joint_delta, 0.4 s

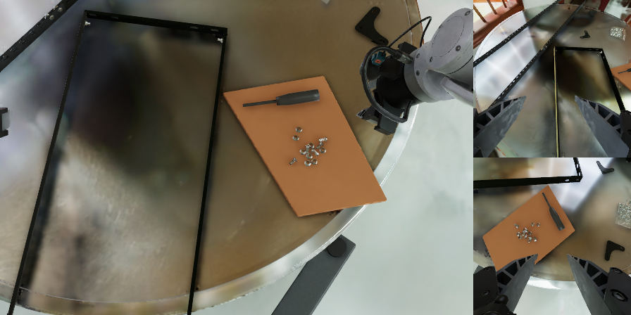R joints -12 -23 -14 -90 41 28 34, 454 -277 120, 29 27 -92, 88 -45 14, 47. L joints 69 -16 -60 -110 -91 52 20, 460 297 217, 54 -16 -82, -26 -97 1, 83. Camera 91 -14 874, 36 -5 -93, -14 -99 0

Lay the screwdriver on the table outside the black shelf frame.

R517359469612438511577498
